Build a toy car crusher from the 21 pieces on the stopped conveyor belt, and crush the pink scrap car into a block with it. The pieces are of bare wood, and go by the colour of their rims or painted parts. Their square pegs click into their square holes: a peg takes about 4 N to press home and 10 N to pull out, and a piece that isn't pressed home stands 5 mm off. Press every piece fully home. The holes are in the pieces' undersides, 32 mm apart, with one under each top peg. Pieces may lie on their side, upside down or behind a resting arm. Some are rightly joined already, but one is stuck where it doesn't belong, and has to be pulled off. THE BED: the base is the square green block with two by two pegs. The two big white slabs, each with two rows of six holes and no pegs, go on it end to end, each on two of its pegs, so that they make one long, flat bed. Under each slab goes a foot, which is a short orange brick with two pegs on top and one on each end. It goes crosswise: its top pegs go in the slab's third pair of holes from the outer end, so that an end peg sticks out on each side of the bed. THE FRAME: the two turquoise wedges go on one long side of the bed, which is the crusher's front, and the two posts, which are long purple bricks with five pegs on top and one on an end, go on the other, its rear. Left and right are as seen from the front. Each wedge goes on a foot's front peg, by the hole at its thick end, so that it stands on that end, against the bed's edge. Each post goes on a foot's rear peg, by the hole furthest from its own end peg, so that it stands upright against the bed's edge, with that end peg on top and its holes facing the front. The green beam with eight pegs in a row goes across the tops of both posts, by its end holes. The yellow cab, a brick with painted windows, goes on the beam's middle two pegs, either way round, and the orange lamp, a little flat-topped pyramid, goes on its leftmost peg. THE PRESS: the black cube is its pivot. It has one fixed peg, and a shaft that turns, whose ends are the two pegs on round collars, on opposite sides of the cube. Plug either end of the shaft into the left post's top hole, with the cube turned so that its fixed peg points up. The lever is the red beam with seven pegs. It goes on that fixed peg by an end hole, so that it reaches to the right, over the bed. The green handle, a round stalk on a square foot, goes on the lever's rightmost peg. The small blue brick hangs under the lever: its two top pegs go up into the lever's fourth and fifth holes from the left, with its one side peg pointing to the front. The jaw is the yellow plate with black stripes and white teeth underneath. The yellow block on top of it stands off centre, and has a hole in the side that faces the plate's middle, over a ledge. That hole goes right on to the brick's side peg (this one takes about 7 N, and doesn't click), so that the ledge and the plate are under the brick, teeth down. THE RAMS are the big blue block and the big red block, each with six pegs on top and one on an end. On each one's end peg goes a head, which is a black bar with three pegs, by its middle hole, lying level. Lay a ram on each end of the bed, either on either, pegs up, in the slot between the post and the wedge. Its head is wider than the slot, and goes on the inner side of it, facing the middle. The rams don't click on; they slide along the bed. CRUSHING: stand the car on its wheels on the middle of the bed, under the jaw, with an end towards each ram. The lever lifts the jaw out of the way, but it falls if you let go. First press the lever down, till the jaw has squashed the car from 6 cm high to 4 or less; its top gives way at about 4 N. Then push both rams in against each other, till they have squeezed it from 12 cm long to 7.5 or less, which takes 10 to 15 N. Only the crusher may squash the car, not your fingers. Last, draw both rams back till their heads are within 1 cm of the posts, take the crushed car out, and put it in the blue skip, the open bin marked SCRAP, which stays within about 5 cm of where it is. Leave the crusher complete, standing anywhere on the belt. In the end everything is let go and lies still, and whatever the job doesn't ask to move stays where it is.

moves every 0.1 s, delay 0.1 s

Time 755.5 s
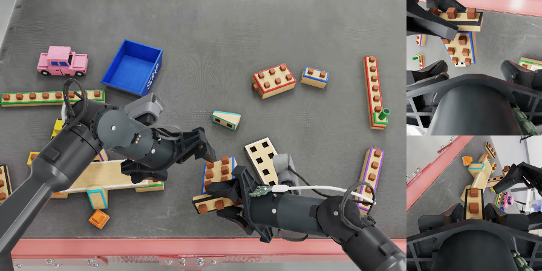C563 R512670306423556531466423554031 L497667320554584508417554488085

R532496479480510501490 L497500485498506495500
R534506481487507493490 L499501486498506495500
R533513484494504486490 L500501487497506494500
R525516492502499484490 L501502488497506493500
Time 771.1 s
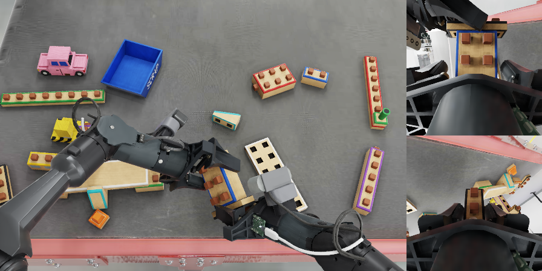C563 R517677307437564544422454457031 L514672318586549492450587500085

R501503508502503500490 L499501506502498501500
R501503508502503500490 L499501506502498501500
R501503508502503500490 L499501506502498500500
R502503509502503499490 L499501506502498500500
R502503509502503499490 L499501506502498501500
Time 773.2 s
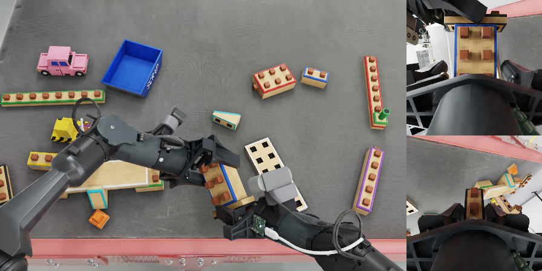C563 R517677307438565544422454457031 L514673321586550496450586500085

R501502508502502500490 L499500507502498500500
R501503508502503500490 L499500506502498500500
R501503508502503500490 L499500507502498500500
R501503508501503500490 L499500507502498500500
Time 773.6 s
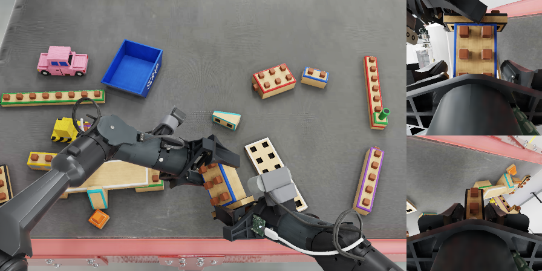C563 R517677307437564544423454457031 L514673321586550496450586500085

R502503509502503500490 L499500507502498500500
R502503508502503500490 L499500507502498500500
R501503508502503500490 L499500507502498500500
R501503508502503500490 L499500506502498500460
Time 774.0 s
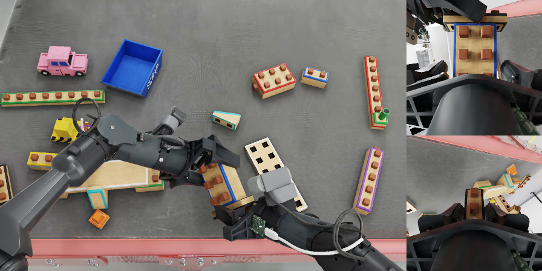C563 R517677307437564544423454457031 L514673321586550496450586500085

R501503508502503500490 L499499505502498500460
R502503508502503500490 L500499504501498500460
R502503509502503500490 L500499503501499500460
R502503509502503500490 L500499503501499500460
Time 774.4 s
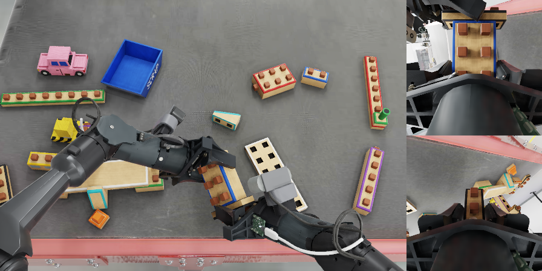C563 R517677307437564544423454457031 L514673322586550497450586501063

R501503508502503499490 L500499503501499500460
R501503508502503500490 L500499503
R502503508502503500490 L500499503
R502503508502503500490 L499499502
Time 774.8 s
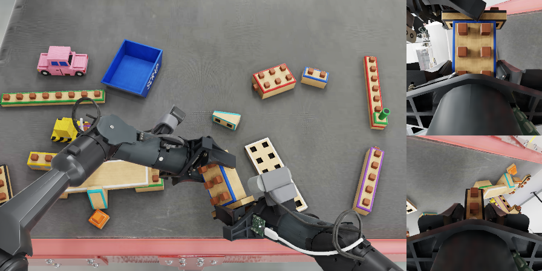C563 R517677307437564544422454457031 L514673322586550497450586501063

R501503508502503500490 L499499502
R501503508502503500490 L500499502
R501503508501503500490 L500499502
R502503508501503500490 L499499502
R502503508502503500490 L499499502
R501503507502503500490 L500499502
R501503508502503500515 L500499502
R501503509502503500515 L500499502
R501503509502503500512 L499499502
R502504508
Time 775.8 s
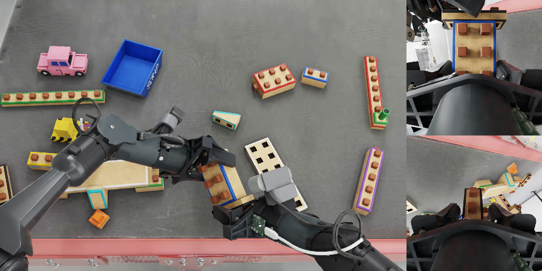C563 R517677307437564545422454457044 L514674323586551498449586501063

R501504507 L500498499
R501504507 L500498498
R501504507 L500498499
R502504507 L500498498
R501504507 L500498498
R501504507 L500497498
R502504507 L500498498
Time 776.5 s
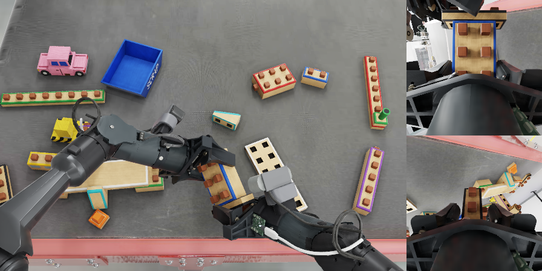C563 R517676307437564545422454457044 L514674323586551499449586501063

R502504507 L500498498
R501504507 L500497498
R501504507 L500498498
R501504507 L500498498
R504500503501502500500 L500498498
R506496499500501500500 L500498498
R510491493 L500498498
R513487490500500500500 L500498498
R515487491 L500498498
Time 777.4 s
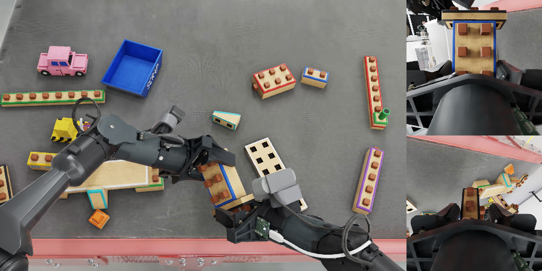C563 R519674305436564544423453457044 L514674323586551498449586501063

R514488493 L500498499
R512490495 L500498499
R511492497
R507497501
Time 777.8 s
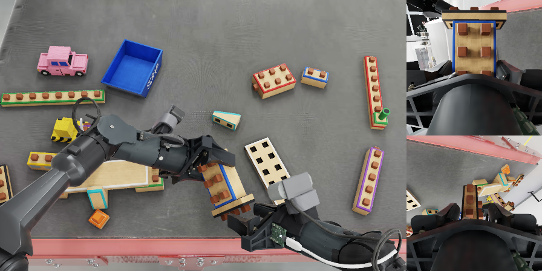C563 R523669301436564543424453456045 L514674323586551498449586501063

R503501503
R500502505
R500503506
R500503506
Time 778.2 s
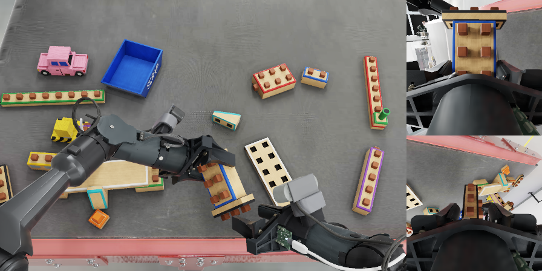C563 R525668300436564543423454455045 L514674323586551498449586501063

R500503506
R500503506
R500503506
R500503506
R500503506
R500503506
R500503506
R499503506
R499503506500502500540 L500492502501499499490
R499503507500502500540 L501484505503499498490
R500503507500502500526 L499474509505497497490
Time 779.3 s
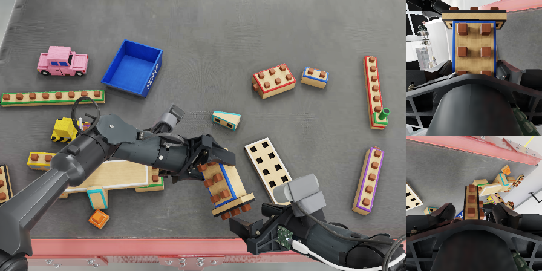C563 R525668300437564544423454455069 L514672323586550499450586501063

R499502507500502501506 L497467512505495497490
R499503507 L493464516503491498490
R499503506 L489462519501489498490
R499503506 L490472516500490499490
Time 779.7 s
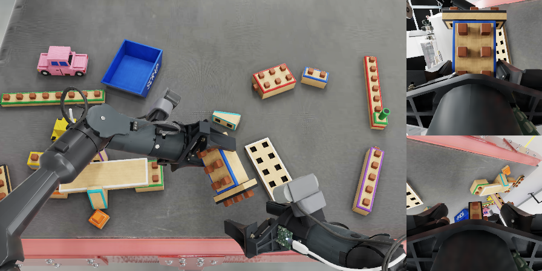C563 R525668300437564544423455455084 L513661327588548506452588503063

R499503506 L486475517498487500490
R499503506 L483475519496485500490
R498500505501501500500 L479478521494482500490
R498497504503499499500 L477481522492480500490
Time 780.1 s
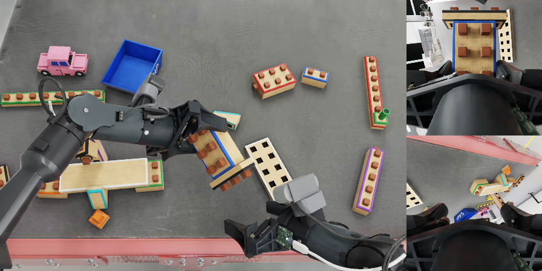C563 R525668300437564544423455454084 L508652330586548515452588494063

R496499504504495496500 L477488521491480501490
R494504504503492493500 L477493520490480501490
R492512505502488489500 L476498519490480501490
R490518507500487487500 L476501518490481501490
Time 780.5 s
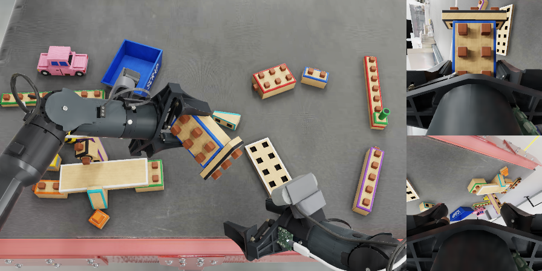C563 R524666300436564543425460447084 L501648333582552524453585475063

R489524508498485486500 L476505517489481501490
R488526508497484485500 L476509516489481501490
R488526507496483486500 L476514515488481502490
R487526506496483486500 L476516514489480502490
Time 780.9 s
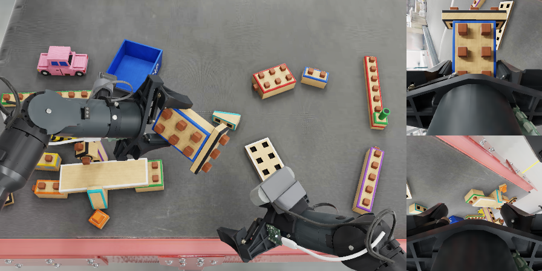C563 R521671301440575529432472432084 L492649334576557530459579454063

R487525505496482487500 L476518513489480502490
R487523504496482488500 L476520513489480502490
R486521504496481488500 L476522514489480502490
R486520504496480489500 L475524514489480502490
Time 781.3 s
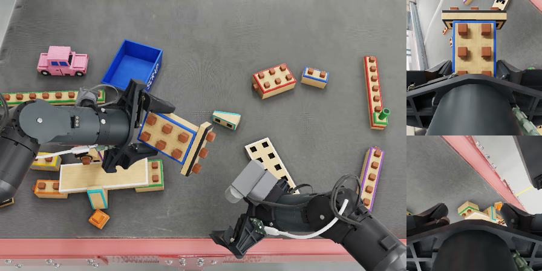C563 R517677302446582517443478421084 L486653332570563533465570438063

R484519506497479490500 L475526513489481502490
R483518508498479490500 L475528512490481503490
R481516512499479491500 L475531509489481503490
R479514514500479492500 L475533508489481504490
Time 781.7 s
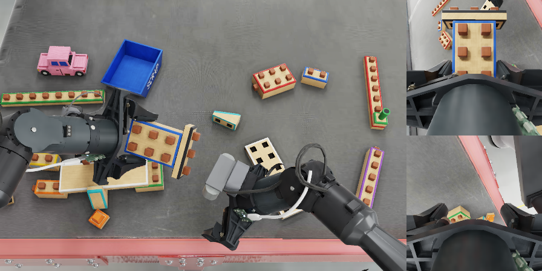C563 R511680306452588505461484410084 L479660330564570533475558423063

R476512518501478494500 L475535506489482504490
R474511520502478495500 L476537505489483504490
R472509522503479496500 L477539503489484505490
R472506522504481497500 L479539502490485505490
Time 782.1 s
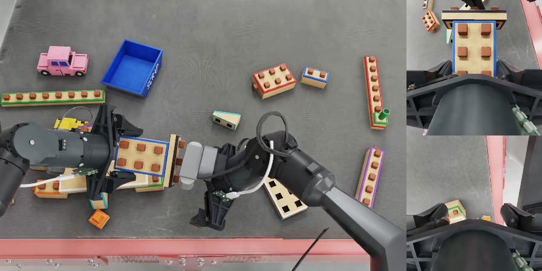C563 R502682314457590498483490402084 L473669326557577530487544411063

R477505517503485498500 L482533504492488505490
R478503516503487499500 L484532504493490505490
R479502515503489499500 L485531503494491505490
R480500514503491500500 L486531502494492505490
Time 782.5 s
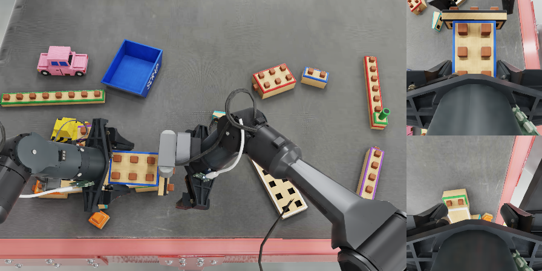C563 R493683323458591496500496400084 L469677322552581525495533406063

R484499511503492500500 L487528503495493505490
R488499507502494500500 L488525504496494505490
R488496507502497502500 L491525501496496505490
R489493505502498503500 L492524500496497505490
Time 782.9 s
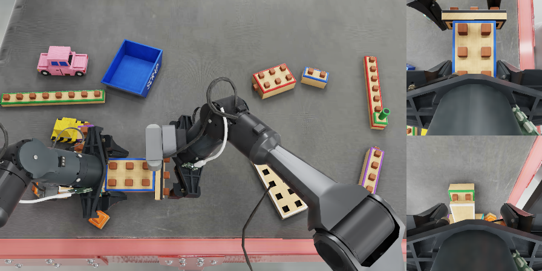C563 R487685328460592496510500401084 L466682321549584523500526404063

R489492504502499503500 L494523501496498504490
R489490503502500504500 L494522500497498504490
R489489503502501504500 L495522500497499504490
R488489503502501504500 L495523499496499504490
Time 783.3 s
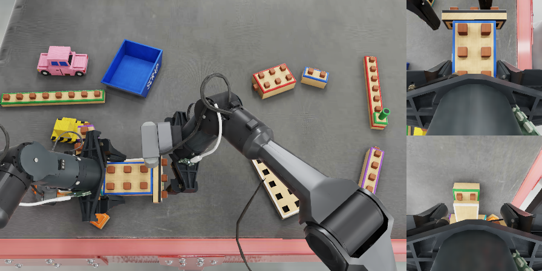C563 R486686330461592496513501401084 L465684320548585523502525403063

R487487503501501505500 L495522499496499504490
R490488500501501505500 L496520500496500504490
R491488499501501505500 L497519499497501504490
R492487498501502505500 L498519500497501504490
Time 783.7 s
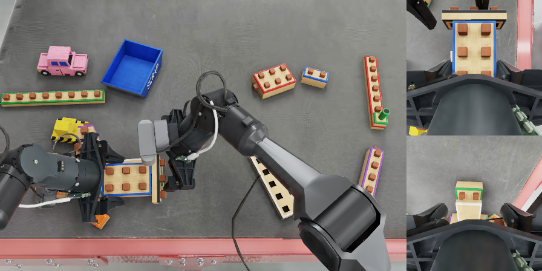C563 R485687332461592496514501401084 L464685320547585523504523403063

R492487498501502505500 L498519500497501504490
R492487498501502505500 L498518500497501504490
R492487498501502505500 L498519500497501504490
R493487498501502505500 L498518500498501504490
R493487497501502505500 L498518500498501504490
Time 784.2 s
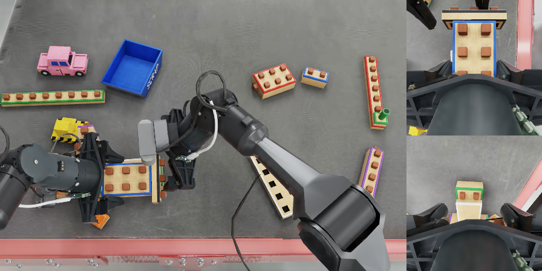C563 R484687332461592496515502401084 L464685320547585523505523403063

R493487497501502505500 L498518500498502504490
R493487497501503505500 L498519499497502504490
R493487497501502505500 L498519499497502504490
R493487498501502505500 L498518500497502504490
R493487497501502505500 L498518500498501504490
R493487497501503505500 L498518500498501504490
R493487497501502505500 L498518500498501504490
R493487497501502505500 L498519499497502504490
R493487497501503505500 L498519499497502504490
R493487497501502505500 L498518499497502504490
R493487497501502505500 L498518500497502504490
R493487497501502505500 L498518500498501504490
R493487497501503505500 L498518500498501504490
R493487497501503505500 L498518500498501504490
R493488498501502504500 L498519499497502504490
R493488498501502504500 L498518499497502504490
R493487497501503505500 L498518499497502504490
R493488498501503505500 L498518500498501504490
R493488498501502504500 L498518500498501504490
R493487498501502504500 L498518500498501504490
R493488498501502505500 L498518499497502504490
R493487498501503505500 L498518499497502504490
R493488498501502504500 L498518499497502504490
R493488498501502505500 L498518500498501504490
R493487498501503505500 L498518500498501504490
R493488498501502504500 L498518501498501504490
R493488498501502504500 L498518500497502504490
R493487498501503505500 L498518499497502504490
R493487498501502505500 L498518499497502504490
R493488498501502504500 L498518500498501504490
R493488498501502504500 L498518500498501504490
R493488498501503505500 L498518500498501504490
R493487498501503505500 L498518500497502504490
R493488498501502504500 L498518499497502504490
R493488498501502504500 L498518499497502504490
R491494500500503504500 L498518500498501504490
R489500502499504504500 L498518501498501504490
R488503504499505504500 L498518501498501504490
R488502504499504504500 L499517500498502504490
R488501503499504504500 L500516500498502503490
R489501502499504504500 L500516500498502503490
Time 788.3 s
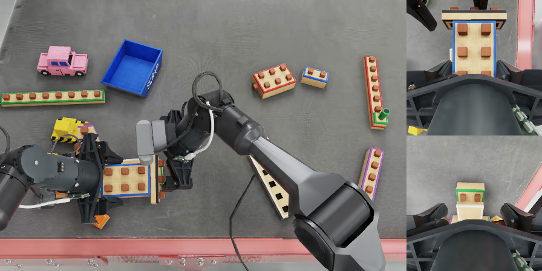C563 R483690333461592495514500401084 L463686320546586523505523403063

R489501502499504504500 L501516500498502503490
R489501502499504504500 L501515501498502502490
R489501503499504504500 L501515501498501502490
R489502504500505503500 L502514501498502502490
